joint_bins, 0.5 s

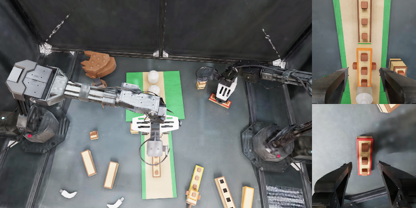R joints -47 -4 42 0 51 -24, 201 -287 41, 0 0 -100, 91 -41 0, 48. L joints -1 24 -13 1 77 82, -12 -6 123, 0 -2 -100, -10 99 -2, 47. Camera -260 -17 867, 44 2 -90, 8 -100 1

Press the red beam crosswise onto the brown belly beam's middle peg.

128 132 130 128 122 128 195 128 128 128 128 128 128 194
